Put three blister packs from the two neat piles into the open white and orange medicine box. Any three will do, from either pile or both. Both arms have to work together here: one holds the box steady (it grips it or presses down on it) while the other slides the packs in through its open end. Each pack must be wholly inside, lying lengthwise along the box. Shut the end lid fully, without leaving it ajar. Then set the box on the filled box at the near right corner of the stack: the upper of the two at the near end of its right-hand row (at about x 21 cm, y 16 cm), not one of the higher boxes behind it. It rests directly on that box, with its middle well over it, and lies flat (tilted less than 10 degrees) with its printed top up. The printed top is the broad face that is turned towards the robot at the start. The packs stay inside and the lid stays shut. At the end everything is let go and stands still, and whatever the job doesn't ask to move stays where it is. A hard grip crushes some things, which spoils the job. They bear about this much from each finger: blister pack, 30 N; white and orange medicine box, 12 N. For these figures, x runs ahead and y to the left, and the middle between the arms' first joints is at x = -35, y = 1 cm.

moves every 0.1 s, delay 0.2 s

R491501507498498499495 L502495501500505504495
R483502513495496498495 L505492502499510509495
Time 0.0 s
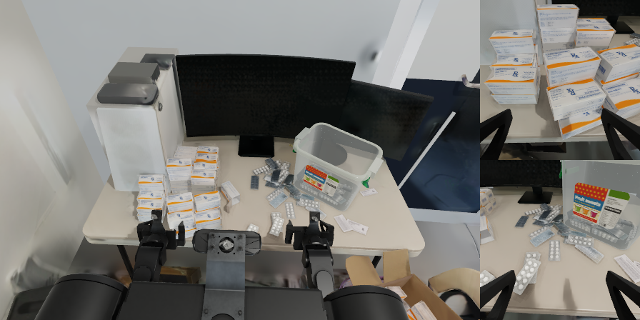C543 R555704392501533594600500499099e563703271 L440708394504538592600500495099e423703275

R468500525493493498495 L505483502499516515495
R460499532492491498495 L508474504499521519495
R450500538491489498495 L509467507500525522495
R447503540489489496495 L510464508501527524495
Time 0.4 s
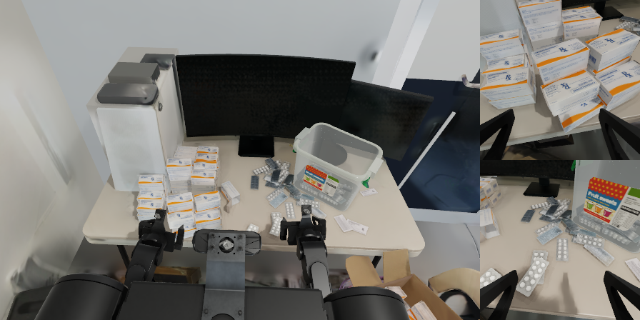C543 R547704397496541591600497505093e562703279 L442708393514544589597513478093e414700277

R445504542488488496495 L510470510500528525495
R443503541487488497495 L511476512499528524495
R445505541487488497495 L510481516499527524495
R444506541487488497495 L510486518499526525495
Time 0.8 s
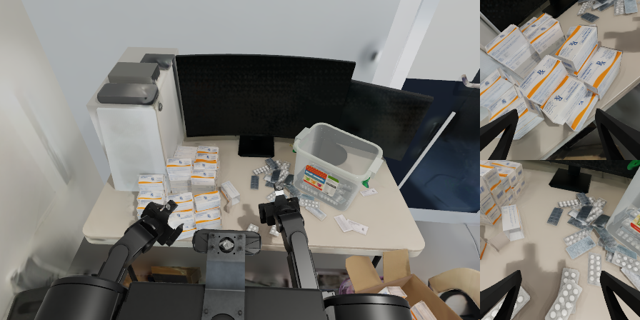C543 R528704413485556582597494522085e558701302 L447698394532554578571541443085e395690291

R445511539486488497495 L509493520497526525495
R445512539485488497495e481460565 L509496522497526524495
R452517534486489496495e483457559 L508498526497525524495
R461520531488490494495 L509500528497525525495
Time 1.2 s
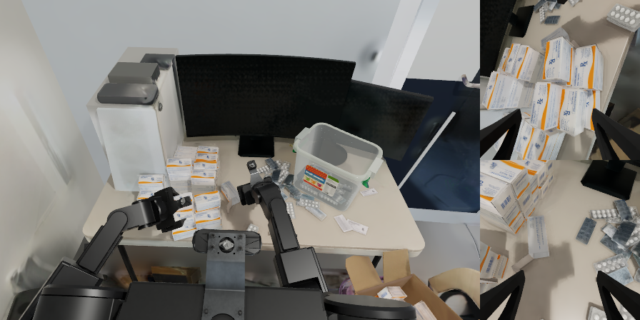C543 R508705430474569568592496539078e550691326 L454692398541567562524558422077e385676313

R472528520488493496495 L510501529497525525495
R478532512489494497495 L514500528497525524495
R488527505492496498495 L517501526496525523495
R494521502494498498495 L516501526496525524495
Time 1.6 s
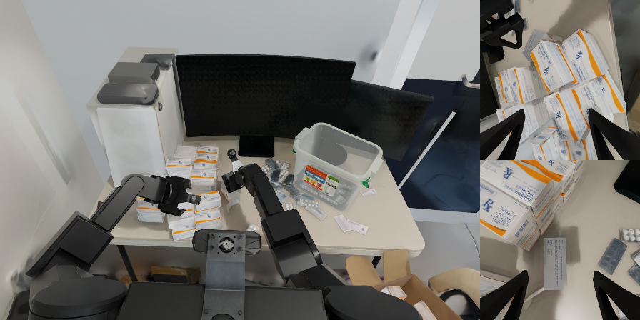C543 R495710442469578555586498551070e545675345 L458692407534582546471556422070e388660336

R494510500497499499495e498486510 L513501526496525525500e530424556
R494504499e500490508 L513501525497526526500e538417552
R500500501500498497500 L505502525499523526500
R503500502 L505504520497519522500
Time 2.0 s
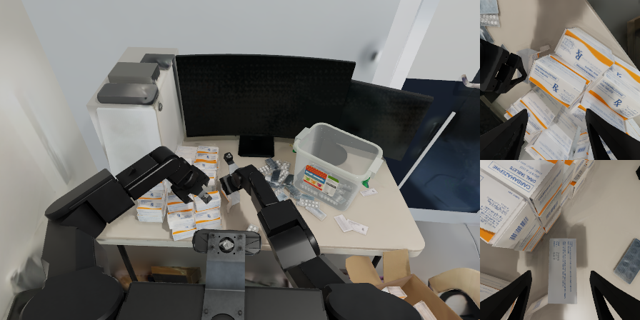C543 R491716443468581549585501553063e543669350 L467693415522592531428537441064e400638357

R503500502 L502505517498515518500
R503500502 L499502517500512516500
R502500501 L497498514501507511500
L497496512501504508500
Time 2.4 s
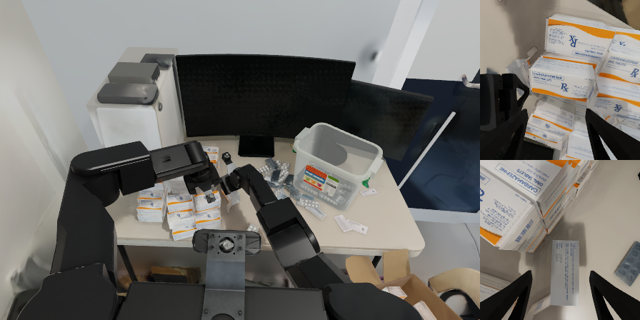C543 R491716443468581549584500554063e543668351 L471696420505597525407514465064e416618369

L497496509501502504500
L496495508502500503500
L497494507
L497494507
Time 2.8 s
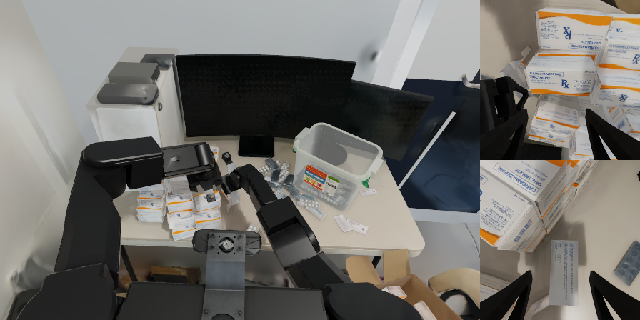C543 R491716443469582549584500554063e543668352 L471697421499597524404506471064e423614371

L498494507
L497494507
L499495505
L500498502
hold
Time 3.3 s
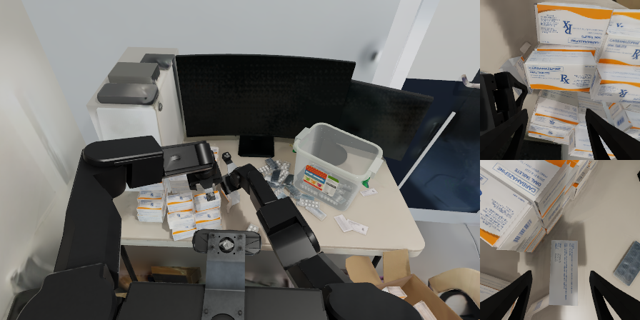C543 R491716443469582549584500554063e543668352 L471696423498597526405506471064e423613371

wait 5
R502507502500502500500
R504514503500503500500
R502521500
R497523497
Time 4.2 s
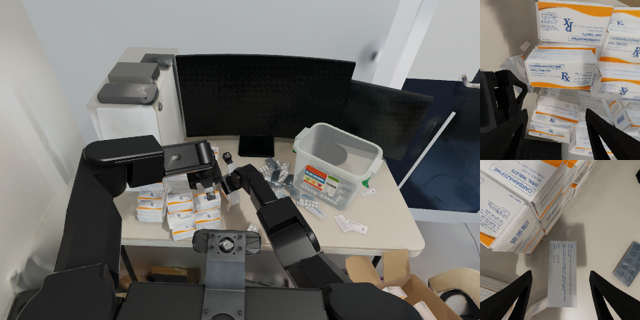C543 R492717444469581550585500553063e543667352 L471695423498597526405506471064e423613371

R496519496
R492513496
R491512493
R492513491
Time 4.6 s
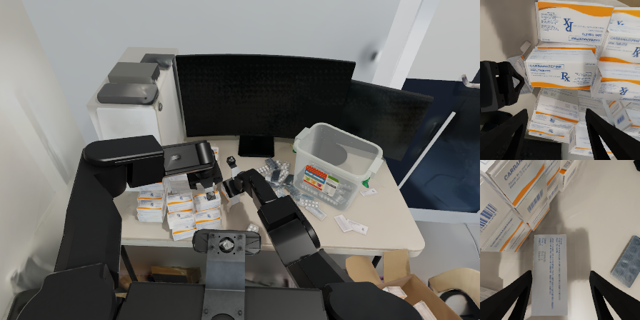C543 R495723446470581551586500551063e543665353 L471695423498597526405506471064e423613371

R492511492498499499495
R492510492498499499495
R493511491498499499495
R494511492498499500495
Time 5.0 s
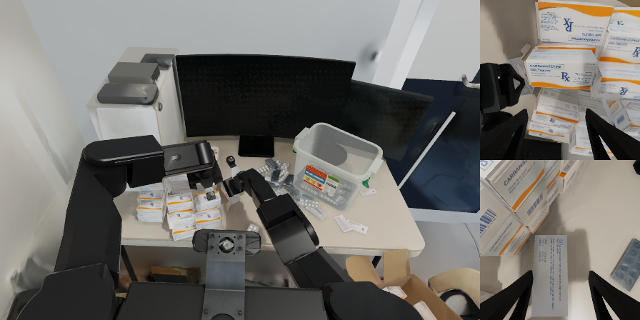C543 R494723447470580551586499551061e542664354 L471695423498597526405506471064e423613371

R494510492498499500495
R496510492498500499495
R497510493498500499495
R497510493498499500495
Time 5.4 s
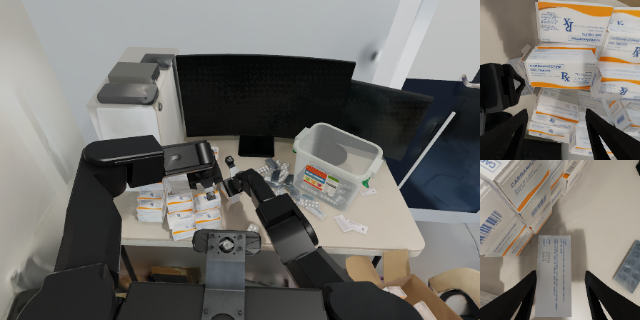C543 R493723446470580551586499552052e542664354 L471695423498597526405506471064e423613371

R498510493498500500495
R500510493498500500495
R500510493498500500495
R500510494498500500495
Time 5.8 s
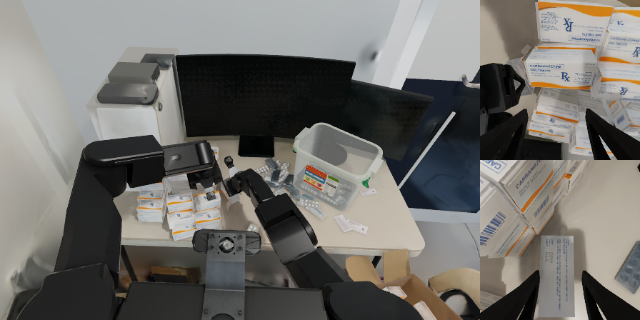C543 R492723446470581551585499552045e541664354 L471695423498597526405506471064e423613371

R501510494498500500495
R502510494498500500495
R502510495
R502510495
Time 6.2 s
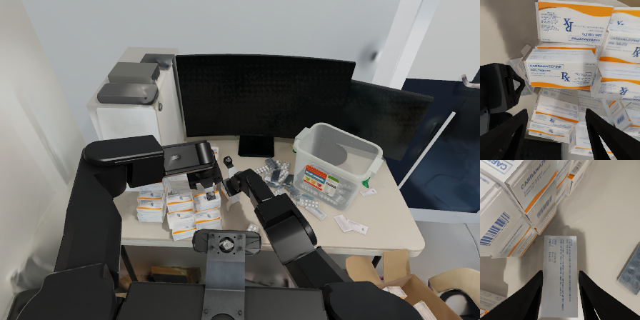C543 R492723446469580551585499553038e541664354 L471695423498597526405506471064e423613371

R503510494
R503510494
R502509495
R501509494498501499495
R502509495498501499495
R502510495498500500495
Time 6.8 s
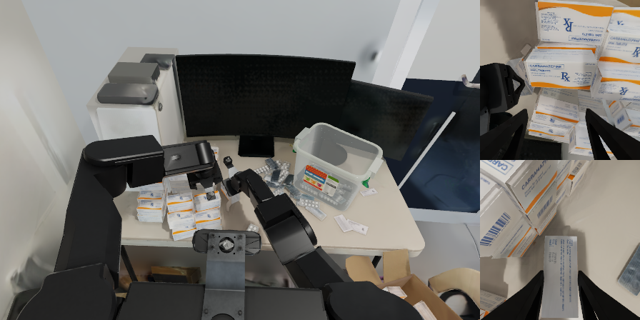C543 R492723446469580551585499553036e541664354 L471695423498597526405506471064e423613371

R502510494498500500508
R504510495
R506505490498502500500
R509500486497505500500
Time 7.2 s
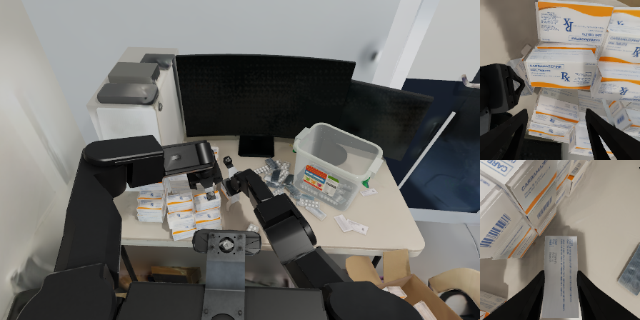C543 R492723446470580551585499552035e541664354 L471695423498597526405506471064e423613371

R513498477500508502500e522538472
R520497472501511502500e526541466
R521499469503510499500
R519500469503511500500
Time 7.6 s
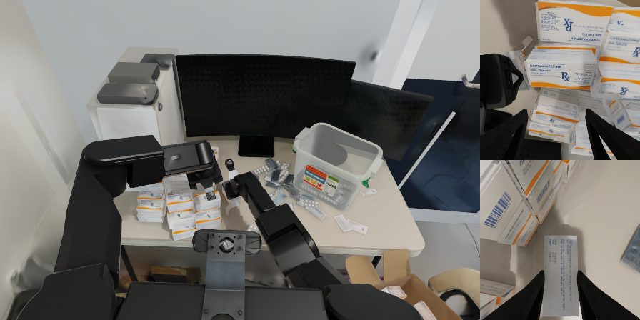C543 R494723439475583550590501543035e543673348 L471695423498597526405506471064e423613371

R512504477502507501500
R509507486502503501500
R509509493
R509511493
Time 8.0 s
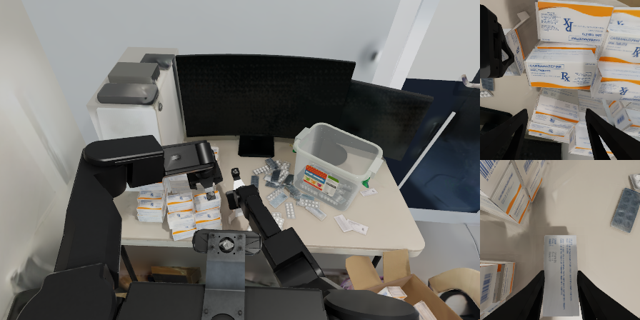C543 R498723430482581556595500531035e547684336 L471695423498597526405506471064e423613371

R509511493e510502498
R509510493e510501498
R509510494498500499517
R509510495497501499517
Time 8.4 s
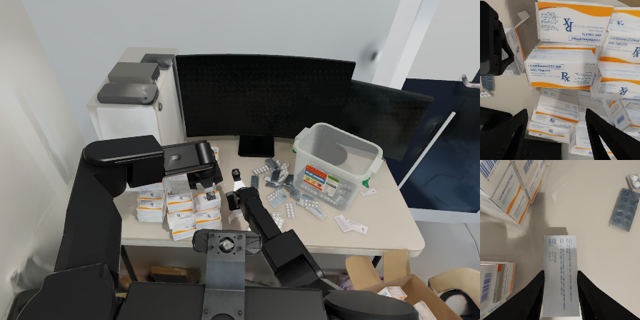C543 R498723430481580557595500530035e548685336 L471695423498597526405506471064e423613371

R509510495497501499513
R509510495
R507509496
R504509495
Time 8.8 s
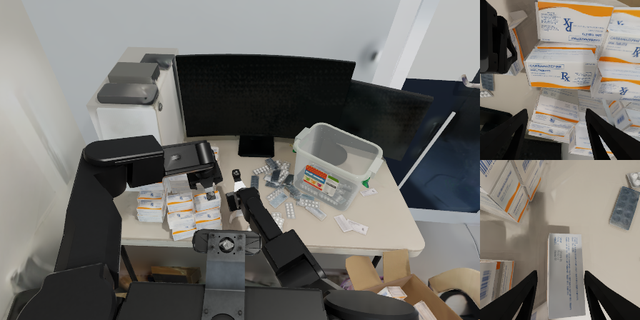C543 R499723429482580557595500530051e549685336 L471695423498597526405506471064e423613371

R502508495
R502507495
R502507495
R502498496
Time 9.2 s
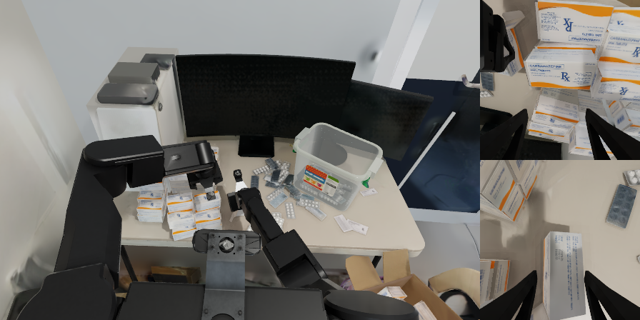C543 R500724429483580557595500530052e550685336 L471695423498597526405506471064e423613371

R501488497
R501474493500504501500
R498459491502508502500
R502453484505519502500
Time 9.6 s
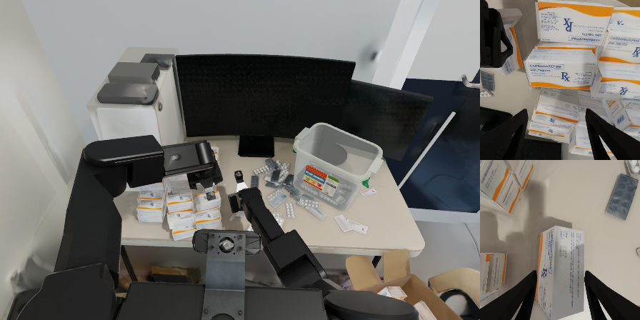C543 R502725426485584552596500528052e550685335 L471695423498597526405506471064e423613371

R507450479506530503500
R499462468504531506500e481511484
R495470467504531506500e478508488
R501481475505527502500 L508500508
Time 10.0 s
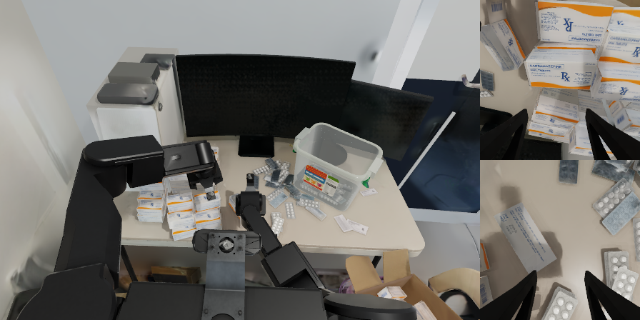C543 R512719414508587548599496490052e548690328 L471695423498597526405506471064e424613371

R497494478503524504500 L516500516
R493507487502513504500 L523506523
R492514501503504504500 L523512525
R498510505502502502500e500498503 L511520518
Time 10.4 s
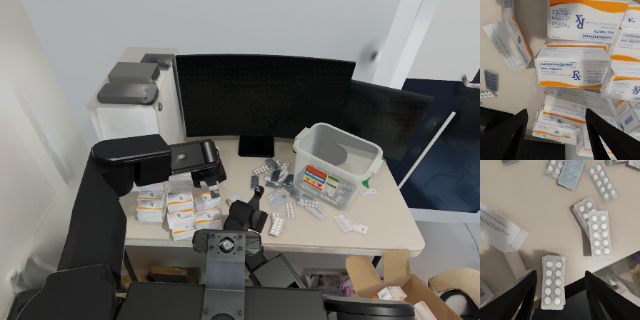C543 R515718402526587542589496454052e541694322 L474696425498597525404506471064e427613372

R496503505502501502500e502496507 L501529508499497501500
R495491511505499501500 L494526499497498501500
R500486512504501501500 L493515498498498501500
R501484512504501501500 L498504500
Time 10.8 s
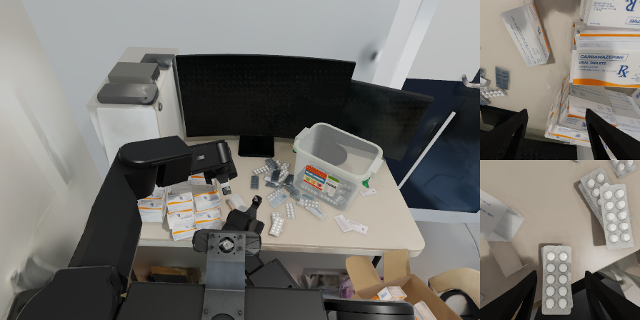C543 R512728399524588540588498452052e539695320 L483701433499596527404507472064e441616373

R501484512505500500500 L500502499
R501484512505500500500 L500502499
R501483513505500501500 L500502499
R501484512505500501500 L500502499
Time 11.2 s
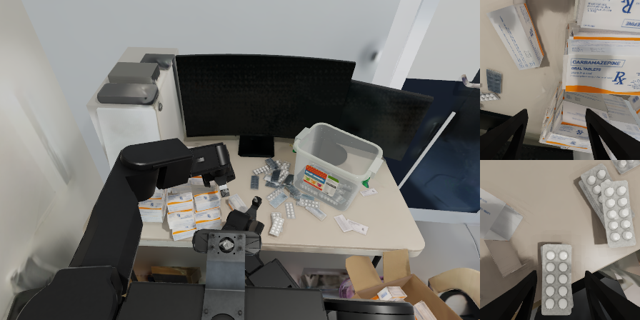C543 R512729399524589540587498451052e539695320 L481703433498597526405506470064e441618373

R501487509504501501500 L500502499
R500491505 L500503499
R499495503 L500502499
R499497502 L500502499
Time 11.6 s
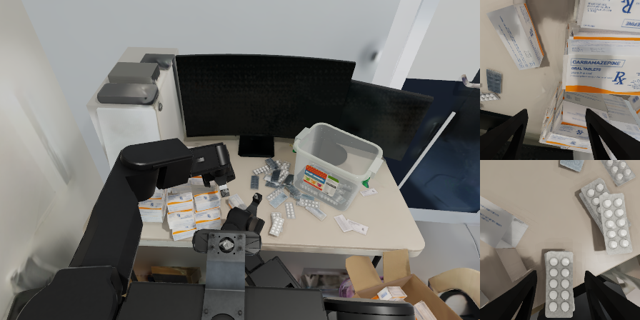C543 R512726401524587542587499451052e539694321 L481703433498597526405506470064e441618373

R500498501
hold
hold
hold
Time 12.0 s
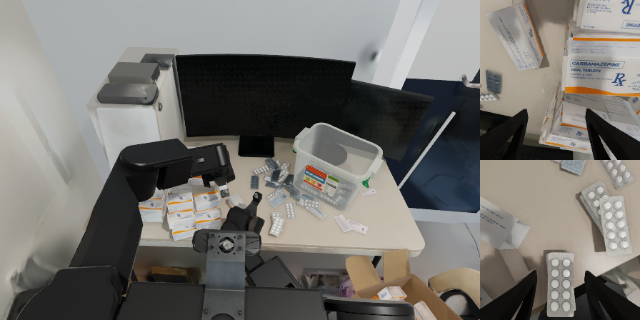C543 R512725401524587543587500451052e539694322 L481703432498597525405505470064e441618373

hold
R501507502
R501514504
R500521500
R500526497496500499500e501498503
R497523494496500500500e502498504
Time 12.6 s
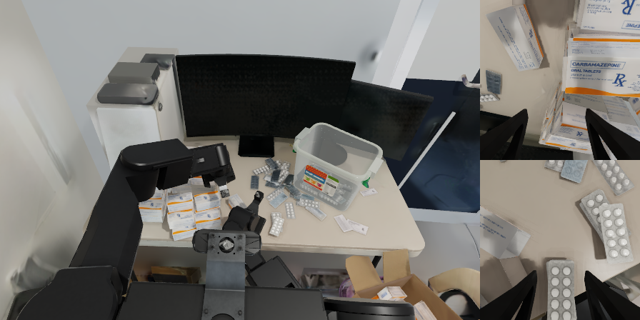C543 R514726404524585546587502451052e539694322 L481704432498597525405505470064e441618373

R497516496498499498500
R501511498
R501511497497499499500
R500509496497499499495e505497506
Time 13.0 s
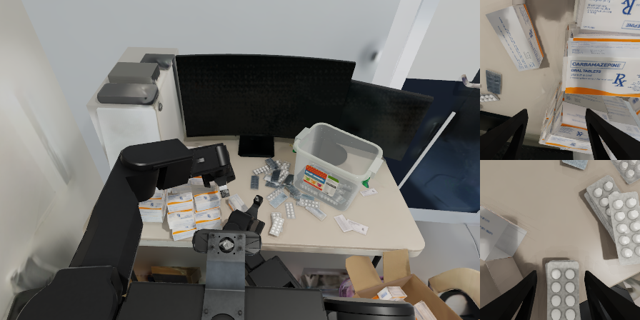C543 R513731404524586545587502450052e539694322 L481704432498597525405505470064e441618373

R500508497498500499495e505497506
R503505500499499497492
R502506497498499498492
R502507497498499498492
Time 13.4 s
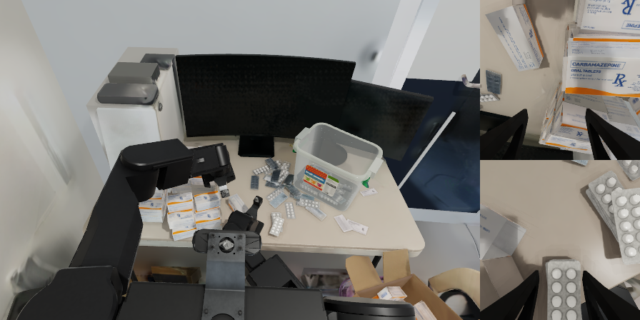C543 R512732404523586545587503450046e540693323 L481704432498597525405505470064e441618373

R503506497499500498492
R502504498499500499492
R500504498499500500494
R501503498
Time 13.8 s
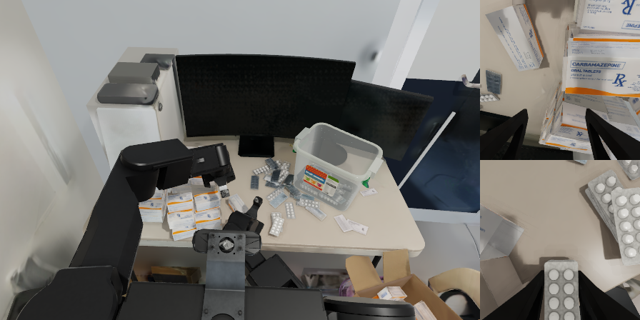C543 R513733403524586544587501451035e541693323 L481704432498597525405505470064e441618373

R500503498
R500503498
R500503498499500500514
R500503498499500500514
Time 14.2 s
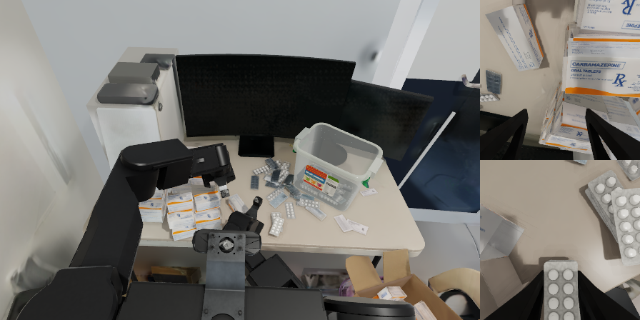C543 R513733403524586544587501451034e541693323 L481704432498597525405505470064e441618373

R501502499499500500510
hold
R501498501
R499496502
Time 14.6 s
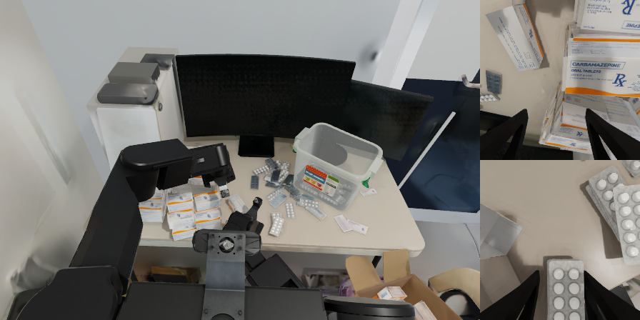C543 R513734403524587543587500451046e541693324 L481704432498597525405505470064e441618373

R498496502
R498496501
R498497501
R493495492
R489494484
R486496483
R489500483
